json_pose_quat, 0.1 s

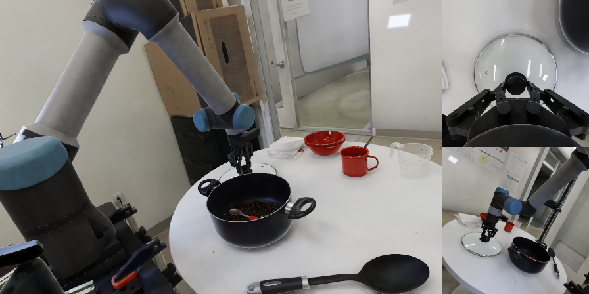R 589 161 56, -1 0 -100, -99 -15 1, 50. Camera 62 -522 467, 51 79 -33, 77 -60 -24
{"arm": {"position": [0.589, 0.161, 0.056], "rotation": [0.003, 0.758, -0.653, -0.004], "gripper": 0.050}}

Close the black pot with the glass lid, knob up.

{"arm": {"position": [0.590, 0.161, 0.061], "gripper": 0.021}}
